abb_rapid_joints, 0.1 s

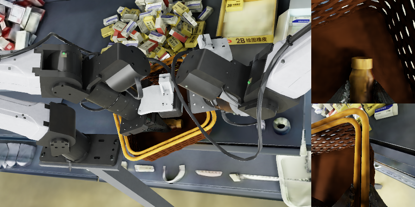R joints 81 83 31 10 21 57, 116 30 73, 47 62 -63, 40 -79 -47, 13. L joints -73 59 27 -35 5 10, 50 98 50, 3 -39 -92, -100 -9 1, 24. Camera -255 -194 699, 44 40 -81, 17 -92 -36
T_ROB_R: MoveAbsJ [81.5,82.8,30.5,9.7,21.0,56.6], vmax, fine, tool0;
T_ROB_R: g_MoveTo 13.3;
T_ROB_L: MoveAbsJ [-72.5,59.3,27.4,-35.4,4.7,10.3], vmax, fine, tool0;
T_ROB_L: g_MoveTo 23.8;

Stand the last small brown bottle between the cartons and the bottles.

T_ROB_R: g_MoveTo 0.0;
T_ROB_L: MoveAbsJ [-75.5,56.3,29.1,-38.9,-2.2,-5.0], vmax, fine, tool0;
T_ROB_L: g_MoveTo 0.0;
